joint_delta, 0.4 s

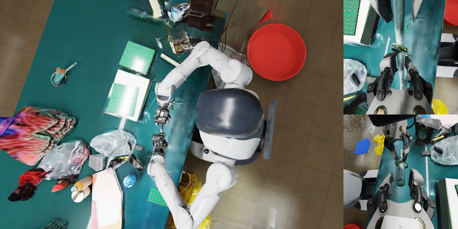R joints -43 -53 26 -99 -31 -34 36, 334 59 209, -6 86 -51, 99 -2 -15, 44. L joints 25 -26 4 -104 47 -33 -4, 327 135 162, 6 -74 -67, -100 -8 0, 17. Camera 263 71 1505, 2 -7 -100, -99 -17 0

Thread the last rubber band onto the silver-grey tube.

R498557515483519464489499 L500500500500500500500483
